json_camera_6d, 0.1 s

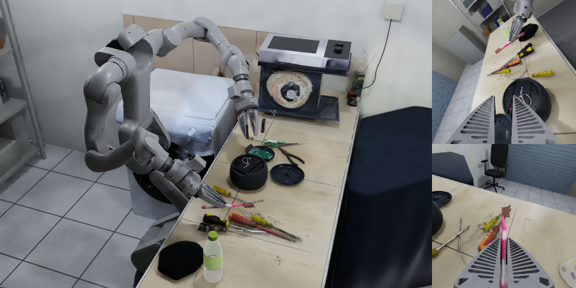R 22 218 1630, 77 58 25, -5 45 -89, 10. L 146 -42 1872, 14 93 -34, -77 32 55, 34. Camera 1230, 0 -83 -56
{"right": {"position": [0.022, 0.218, 1.630], "rotation": [0.632, -0.680, -0.371, -0.046, 0.445, -0.894], "gripper": 0.010}, "left": {"position": [0.146, -0.042, 1.872], "rotation": [-0.623, -0.183, -0.760, -0.770, 0.317, 0.554], "gripper": 0.034}}

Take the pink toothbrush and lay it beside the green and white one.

{"right": {"position": [0.040, 0.182, 1.663], "rotation": [0.568, -0.794, -0.218, 0.153, 0.362, -0.920], "gripper": 0.000}, "left": {"position": [0.146, -0.042, 1.872], "rotation": [-0.624, -0.184, -0.760, -0.770, 0.316, 0.555], "gripper": 0.035}}
